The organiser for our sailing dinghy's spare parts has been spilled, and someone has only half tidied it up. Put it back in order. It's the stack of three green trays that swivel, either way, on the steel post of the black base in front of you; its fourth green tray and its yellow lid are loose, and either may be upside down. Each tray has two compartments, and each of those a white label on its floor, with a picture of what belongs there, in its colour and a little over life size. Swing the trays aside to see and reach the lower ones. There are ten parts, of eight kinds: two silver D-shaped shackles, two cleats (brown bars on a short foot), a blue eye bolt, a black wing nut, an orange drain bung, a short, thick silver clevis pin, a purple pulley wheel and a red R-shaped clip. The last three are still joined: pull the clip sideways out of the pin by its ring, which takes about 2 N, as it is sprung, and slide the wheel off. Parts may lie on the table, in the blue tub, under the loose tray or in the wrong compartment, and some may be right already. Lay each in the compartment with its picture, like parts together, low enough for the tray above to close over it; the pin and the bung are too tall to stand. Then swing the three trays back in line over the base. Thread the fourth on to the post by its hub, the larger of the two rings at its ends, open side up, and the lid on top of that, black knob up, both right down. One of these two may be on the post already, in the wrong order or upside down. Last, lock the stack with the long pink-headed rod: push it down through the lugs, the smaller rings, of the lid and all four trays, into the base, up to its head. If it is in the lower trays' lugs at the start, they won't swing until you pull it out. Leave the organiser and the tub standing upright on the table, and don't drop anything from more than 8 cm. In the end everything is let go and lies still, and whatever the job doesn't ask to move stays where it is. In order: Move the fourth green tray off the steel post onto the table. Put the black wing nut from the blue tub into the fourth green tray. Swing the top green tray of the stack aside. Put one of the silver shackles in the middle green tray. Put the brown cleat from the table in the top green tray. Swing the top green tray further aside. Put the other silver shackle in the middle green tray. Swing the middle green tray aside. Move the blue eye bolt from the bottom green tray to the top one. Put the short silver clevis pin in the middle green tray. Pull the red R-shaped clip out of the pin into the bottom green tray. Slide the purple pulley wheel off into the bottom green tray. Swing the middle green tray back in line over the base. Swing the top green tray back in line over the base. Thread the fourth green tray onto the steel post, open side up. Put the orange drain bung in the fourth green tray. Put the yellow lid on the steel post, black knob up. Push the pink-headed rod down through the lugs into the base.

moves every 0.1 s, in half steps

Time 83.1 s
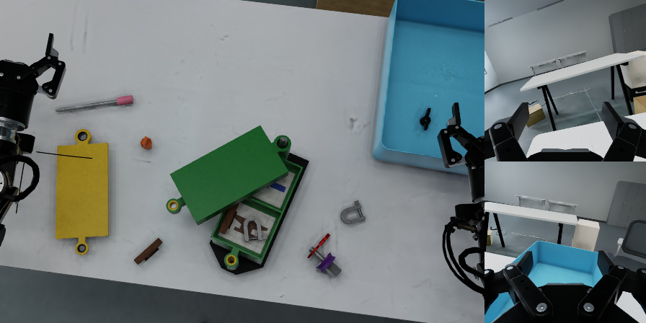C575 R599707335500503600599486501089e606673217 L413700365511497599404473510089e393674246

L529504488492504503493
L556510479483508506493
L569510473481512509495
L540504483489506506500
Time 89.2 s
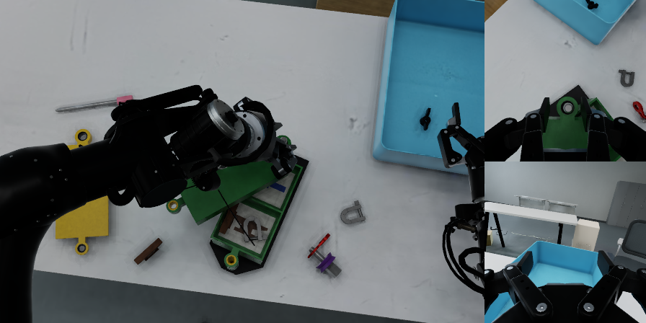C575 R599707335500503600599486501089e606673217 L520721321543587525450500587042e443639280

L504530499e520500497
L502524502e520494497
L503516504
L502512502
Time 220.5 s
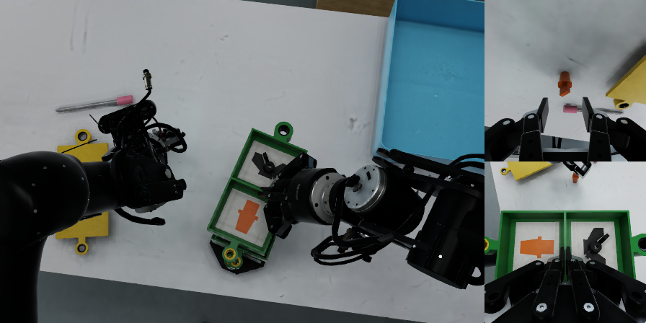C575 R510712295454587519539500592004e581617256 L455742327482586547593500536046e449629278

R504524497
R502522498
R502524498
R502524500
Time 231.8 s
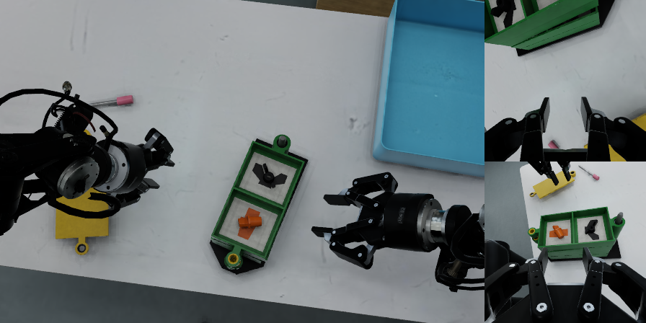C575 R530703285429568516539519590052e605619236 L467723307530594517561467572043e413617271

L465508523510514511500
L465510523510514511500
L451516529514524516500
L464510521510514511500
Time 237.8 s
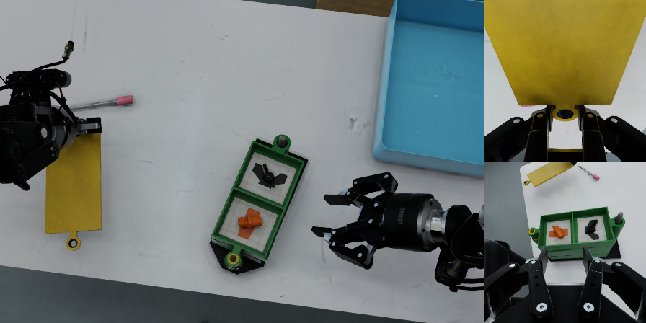C575 R530703285429568516539519590052e605620236 L425738333498594535600500506031e418625275

hold
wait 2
R482484502498504514500 L517488494506494487490
R462468503496508529500 L535474489512490472490
R456462502496508533500 L543466488513488464490
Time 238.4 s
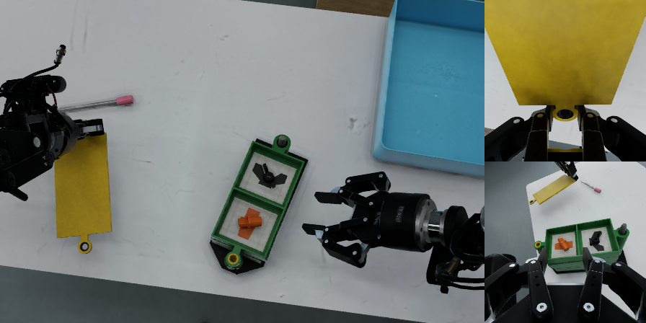C575 R525698286421559518539526588052e606621236 L430735331508591540599487510031e414623273

R454462502494506533500 L541466489511486464490
R454462500495504535500 L543468488511488464490
R454464502495504535500 L543466490511488464490
R456464502492504533500 L541468489509488462490
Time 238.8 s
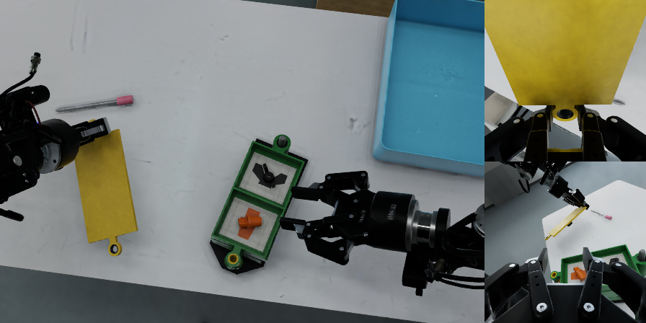C575 R515690286409537519534539585052e606626238 L439728329527583549591461516031e406622268

R454464500492504533500 L541468487507490463490
R454464500492502533500e500544512 L539470487505490463490
R454464500492500533500e498550512 L541468489507492461490
R456462502491502536500 L541470487505492461490
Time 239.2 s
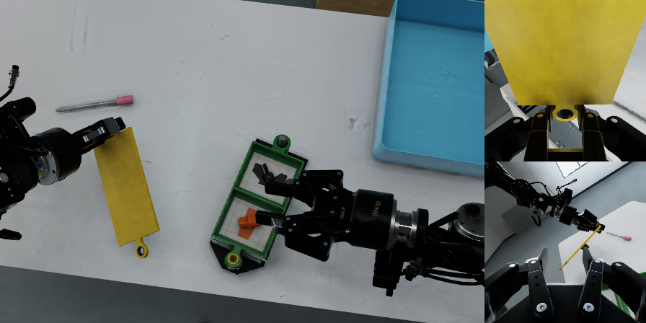C575 R506682287403515520524551583052e605634241 L449721327546570555575436519031e399624264

R454462500493500535500 L538472485503492463490
R472480500496498519500 L541470487503494463490
R492496499 L541470487501494462490
Re507516491 L541470487499496460490
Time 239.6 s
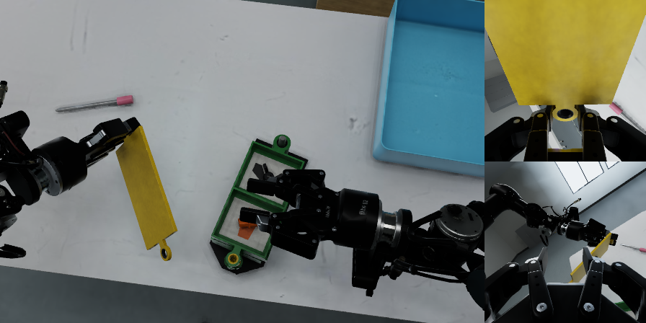C575 R501678286402504518517555582052e604639244 L458715324561554558553418520031e395628262

Re509520489 L541470487499498462490e478536487
L539472487499498462490e478542485
L537472487499498460490
L537474487497500462490
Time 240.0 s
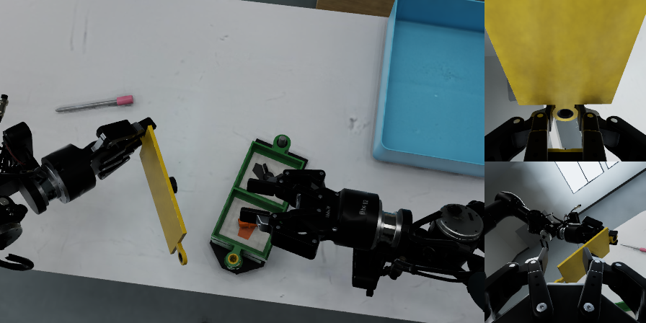C575 R501678287402504519518556581052e604641242 L466708322573534558528406521031e392635260

L541472487497502462490
Re507518489 L543470486497502462490e491550491
Re507518489 L543472486495504462490e485562482
L538474485495504460490
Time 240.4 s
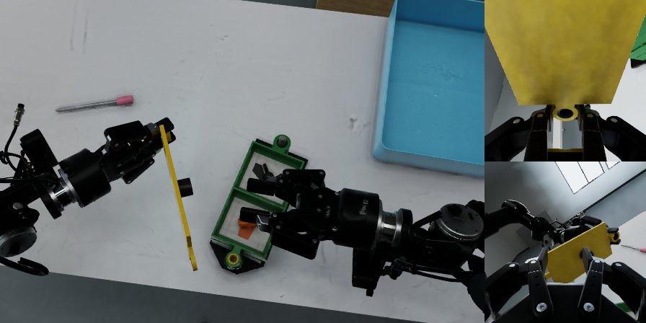C575 R501678287402504519517556581052e605642241 L476700319582514556501402522031e391645258

L539474487495506462490
L540474485493508463490
L539472487495508462490e505576475
L537476487495508464490
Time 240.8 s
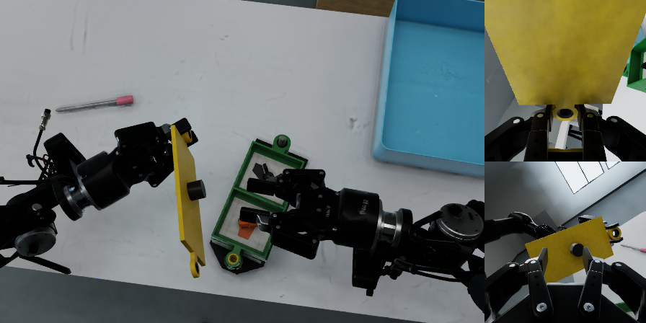C575 R501678287402504519517555581052e605643241 L484694316586492550477406526031e391658255

Re505518491 L529484490494508471490
Re505518489 L525484493495508476490
L514490496496504486490
L512490496499502490490
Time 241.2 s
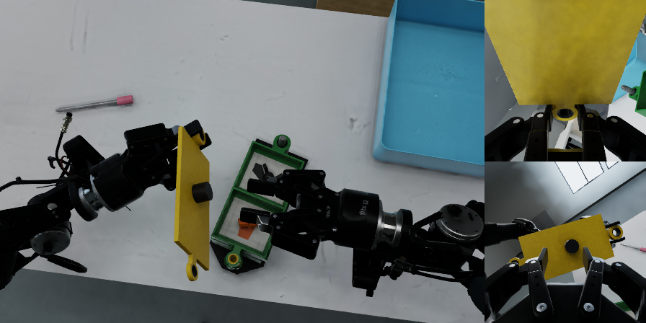C575 R501678287402504519518556581052e606645240 L488691315587482546465411530031e394666254

L512488496498504488490e508534483
L513488494498504488490e510538481
L510494497498502488490
Re503516492 L512492496498504488490
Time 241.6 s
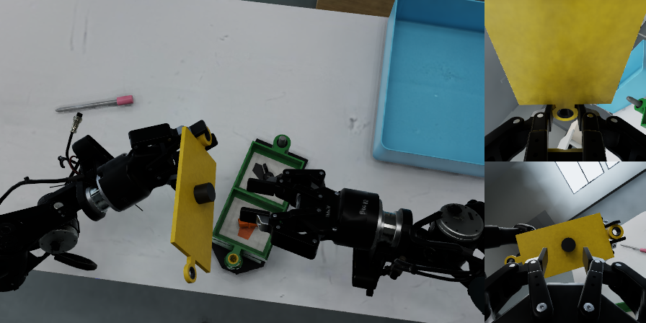C575 R501678287402504519517555581052e606645240 L491689314587475544460414531031e396672251

Re505516491 L512490498499504490490
L512490498499504490490e512530482
L506492499499502494490e508526481
hold
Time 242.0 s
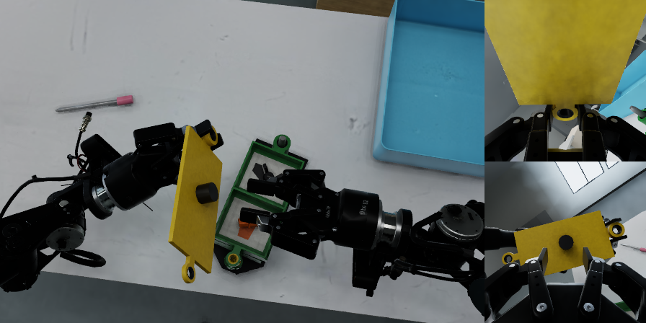C575 R501678287402504519518556581052e606646239 L493688313586472542456416533031e398676250

hold
hold
hold
hold
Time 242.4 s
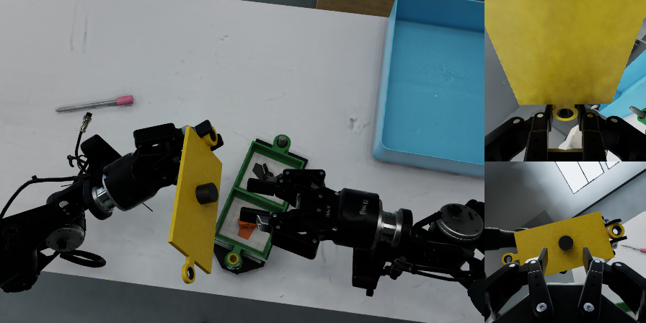C575 R501678287402504519518555581052e606647239 L493688313586471542456416533031e398676249

hold
R478502503498502502500
R463504507
R462498501
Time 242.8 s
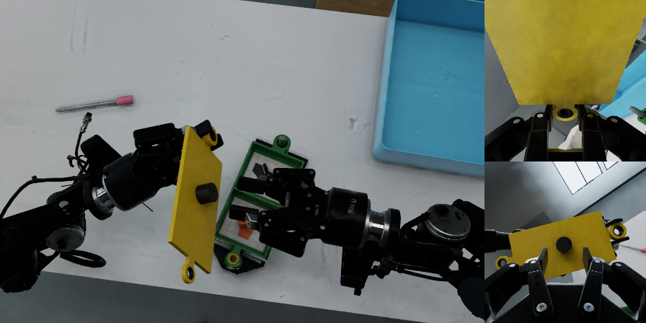C575 R497679288402503520518556581052e605649241 L493687313586471542456417533031e397676249

R470498504
R474496505501500504500
R478496505e489520508
R486498502e494518501
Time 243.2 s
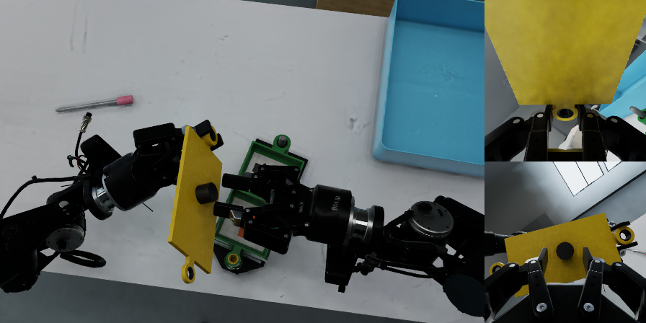C575 R492678288402502520517556581052e602651243 L493687313586471542456417533031e397676249

R488500502
R486500502
R484500502
R484500502
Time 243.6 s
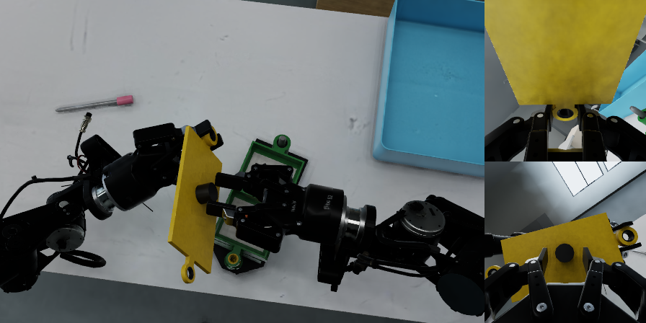C575 R490679289402502520518557580052e601653244 L493687313586471542456417533031e397676249

R486498502
R492498501500498500460
R496496501500498500460
R498496500500500500461
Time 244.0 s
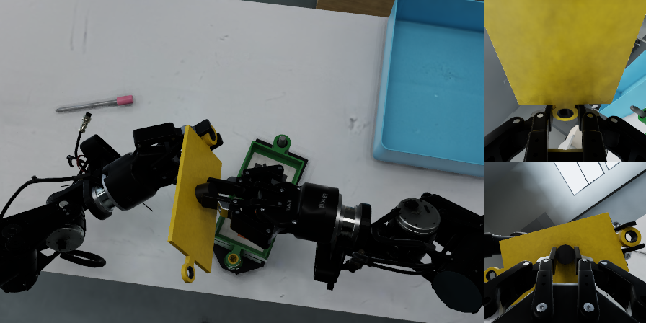C575 R489679289402502519517557581027e600653245 L492687314586471542456417533031e397676249

R498498500500500500474e501508496
R498498500500500500474
R500498500500500502474
hold
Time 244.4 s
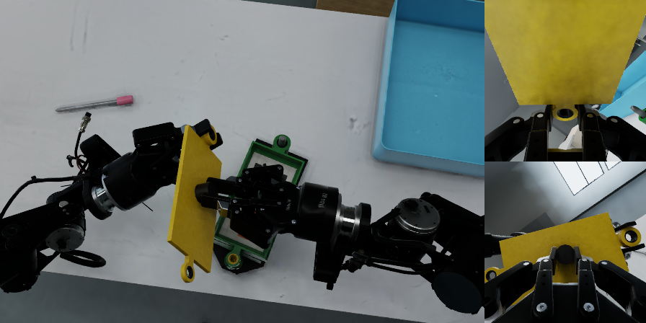C575 R489679289402502519517557581027e600654245 L492687314586471542456417533031e397676249

hold
hold
hold
hold
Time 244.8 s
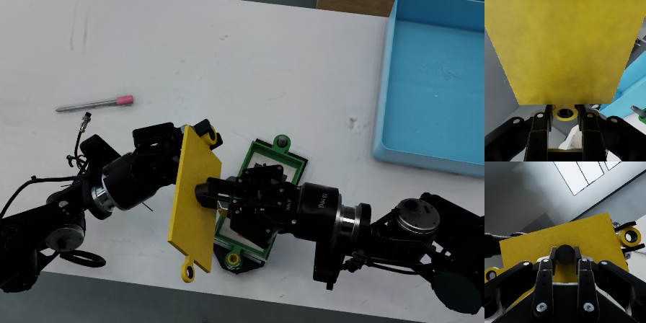C575 R488679289402502519517557581027e600654245 L492687314586471542456417533031e397676249

hold
L500500500500500500522
L500500500500500500522
L500502500500500500519
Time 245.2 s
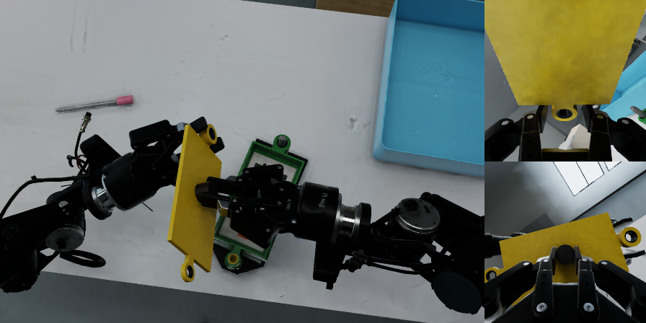C575 R489678289402502519517557581027e600654245 L492687313586471542456417533049e397676249

L500502500500500500505
hold
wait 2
L473510492498498502500
L447522483497498504500
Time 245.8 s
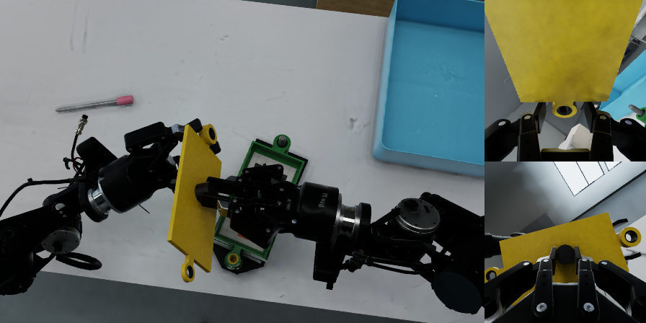C575 R489678289402502519517557581027e600654245 L489688312586472542456417533051e396675248

L435532478495498507500
L458520487e480508458
R509516505502504484490 L467528508486496514500e479500464
R517534510504508467490 L459542524475492522500
